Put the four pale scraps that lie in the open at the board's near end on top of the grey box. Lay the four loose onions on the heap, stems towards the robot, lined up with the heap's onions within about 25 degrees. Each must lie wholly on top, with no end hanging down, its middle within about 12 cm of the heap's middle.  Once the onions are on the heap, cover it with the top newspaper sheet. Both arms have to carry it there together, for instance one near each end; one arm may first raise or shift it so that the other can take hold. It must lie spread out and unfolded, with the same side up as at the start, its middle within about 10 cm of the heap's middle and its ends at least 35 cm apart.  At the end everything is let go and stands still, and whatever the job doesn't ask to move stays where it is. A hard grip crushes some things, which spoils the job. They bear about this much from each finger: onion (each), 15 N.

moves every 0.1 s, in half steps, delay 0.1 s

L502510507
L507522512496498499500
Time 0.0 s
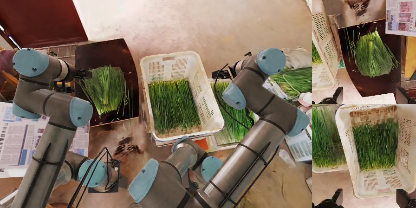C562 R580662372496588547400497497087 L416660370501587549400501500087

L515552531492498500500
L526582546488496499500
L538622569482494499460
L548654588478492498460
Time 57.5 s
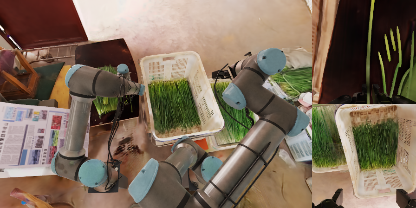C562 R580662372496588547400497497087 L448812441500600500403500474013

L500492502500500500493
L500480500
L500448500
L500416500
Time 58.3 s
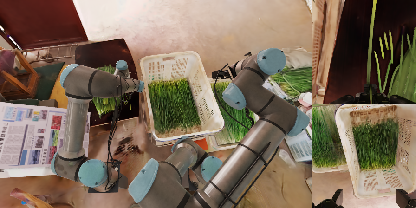C562 R580662372496588547400497497087 L446799440500600500403500474006

L475446492
L483466494
L491482496
L495490497
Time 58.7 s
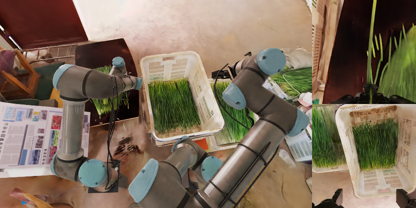C562 R580662372496588547400497497087 L444793440500600500403500474006

L498494500
hold
hold
hold
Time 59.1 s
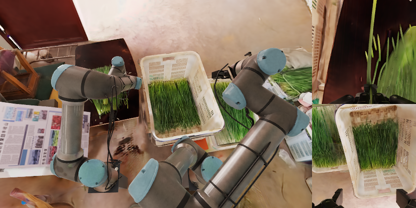C562 R580662372496588547400497497087 L443792439500600500403500474006

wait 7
L485496500
L471490501
L431478505
L390468509
L341464516
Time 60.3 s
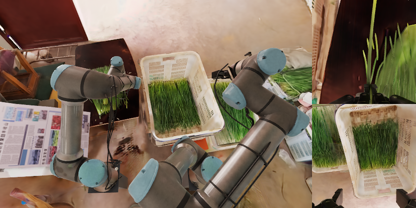C562 R580662372496588547400497497087 L439792440500600500403500474006

L303464520
L276474522
L261480522
L272496521
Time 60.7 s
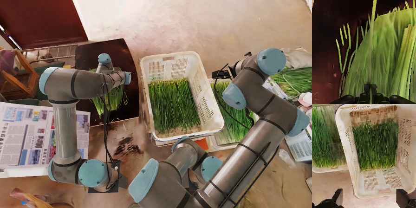C562 R580662372496588547400497497087 L415788443500600500403500474006

L289512517
L332540511
L368564508
L412570505
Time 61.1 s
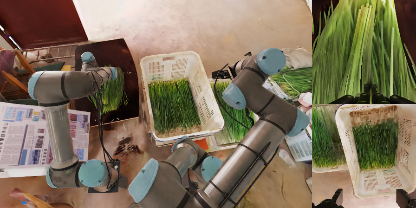C562 R580662372496588547400497497087 L392790445500600500403500474006

L446568503
L469548500
L484530500
L492516500
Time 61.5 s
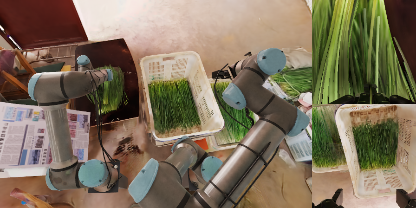C562 R580662372496588547400497497087 L385798445500600500403500474006

L496508499
L496504499
hold
hold
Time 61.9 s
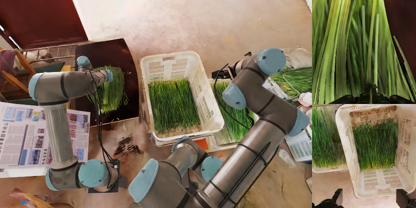C562 R580662372496588547400497497087 L385799445500600500403500474006

hold
hold
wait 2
L502498500500500500505
L502498500500500500505
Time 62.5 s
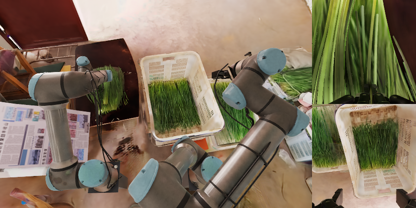C562 R580662372496588547400497497087 L385799445500600500403500474006

L502484499500500500505
L502472499500500500505
L518452478
L532436456
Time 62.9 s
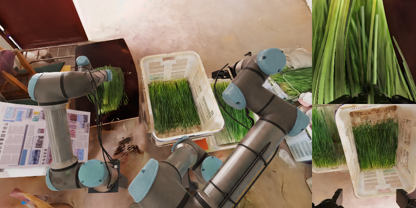C562 R580662372496588547400497497087 L385797445500600500403500474011

L563442413500484500500
L589454378500468500500
L611472347500446500500
L627488326500430500500
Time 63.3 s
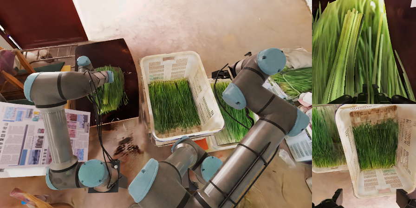C562 R580662372496588547400497497087 L393791434500600500406500467011

L634498313500420500500
L638504306500414500500
L638512304500410500500
L636518303500408500500
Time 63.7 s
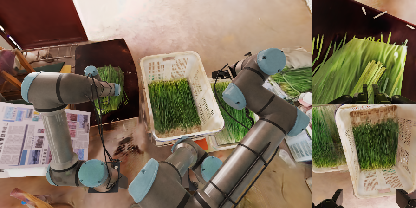C562 R580662372496588547400497497087 L409791412500600500422500437011

L623538323500426500500
L608554342500446500500
L582556378500468500500
L559552412500484500500
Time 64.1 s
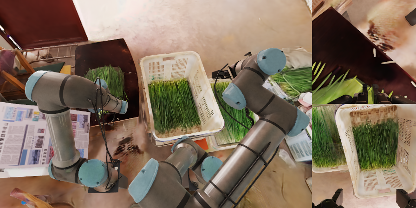C562 R580662372496588547400497497087 L424795392500600500444500417011

L535538443500492500500
L519524466
L509514482
L505508489
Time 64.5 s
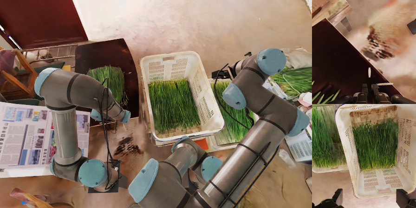C562 R580662372496588547400497497087 L428800385500600500446500416011

L503504495
L501502496
hold
hold
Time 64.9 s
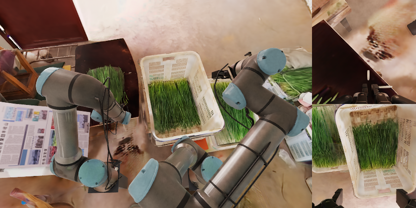C562 R580662372496588547400497497087 L429800384500600500447500415011

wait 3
L502508500
L505516497
L512538493
L520556486
L520560486
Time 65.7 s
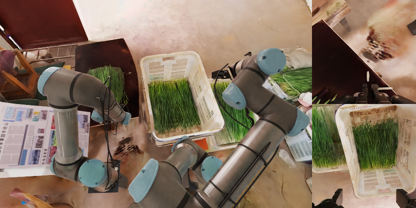C562 R580662372496588547400497497087 L429803384500600500447500416011

L516560485
L511552490
L506544493
L503532495
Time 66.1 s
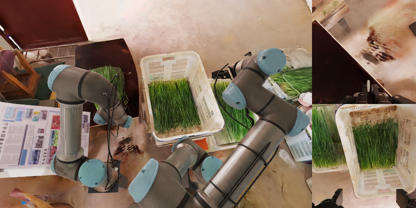C562 R580662372496588547400497497087 L431810382500600500447500416011

L502522499
L502514500500498500489
L502506500500498500489
L501504502500498500489
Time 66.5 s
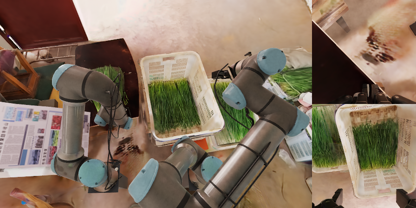C562 R580662372496588547400497497087 L431812382500600500447500415011

L501500502
L501488502500500500494
L502476500
L499440504
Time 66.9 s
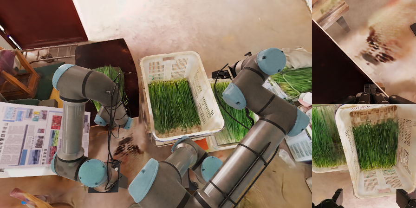C562 R580662372496588547400497497087 L431812382500600500447500415004

L496408509
L486386521
L477374533
L477390535
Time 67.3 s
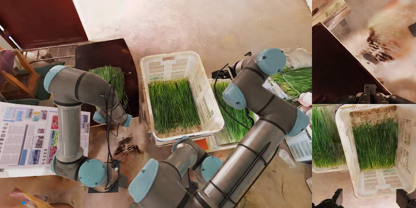C562 R580662372496588547400497497087 L430802384500600500447500415004

L479408536
L483438525
L490462516
L494478509
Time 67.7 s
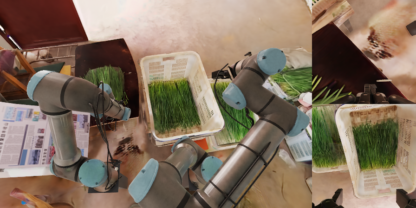C562 R580662372496588547400497497087 L428792388500600500447500415004

L497488505
L499494504
L500496502
hold
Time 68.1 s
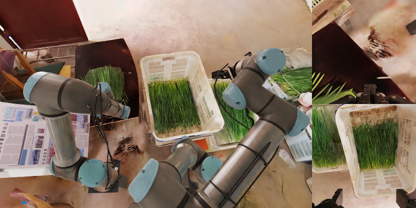C562 R580662372496588547400497497087 L428790388500600500447500415004

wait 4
L483498502500504500496
L466494504500506500496
L418480508500516500496
L375466514500524500496
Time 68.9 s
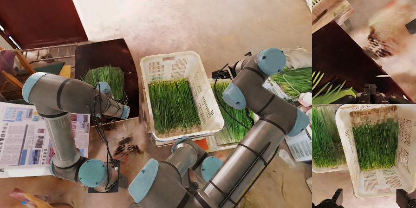C562 R580662372496588547400497497087 L425790388500600500445500416004

L328452520500534500496
L296442525500540500496
L272436527500544500496
L260432528500546500496
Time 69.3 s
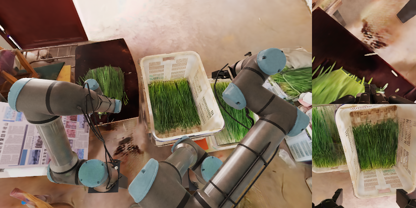C562 R580662372496588547400497497087 L405784391500600500434500425004

L252430526500548500496
L250428527500548500496
L248430525500548500496
L246432524500548500496
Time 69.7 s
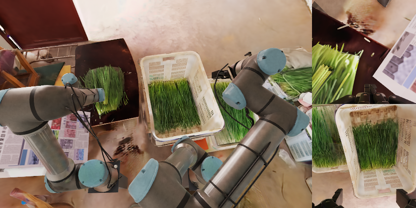C562 R580662372496588547400497497087 L375775395500600500421500439004

L243440520500548500496
L242448515500548500496
L240462507500548500496
L240474500500548500496
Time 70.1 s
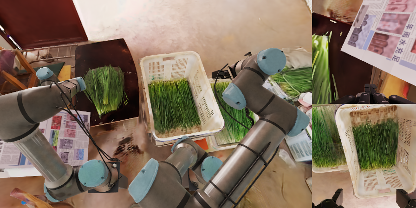C562 R580662372496588547400497497087 L345768398500600500410500456004

L252488495500546500496
L267498493500544500496
L311528489500534500496
L353556487498524500496
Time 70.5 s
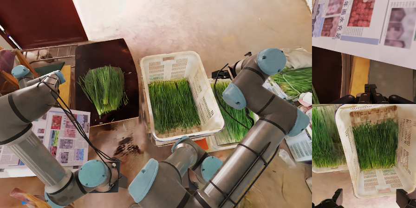C562 R580662372496588547400497497087 L316767398500600500403500474004

L402566490498514500496
L440566491498506500496
L467548494500504500514
L482532498500502500507
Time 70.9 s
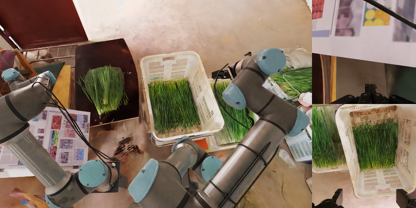C562 R580662372496588547400497497087 L304774397500600500402500480004

L492518498500500500507
L496510499500500500507
L498506500
hold
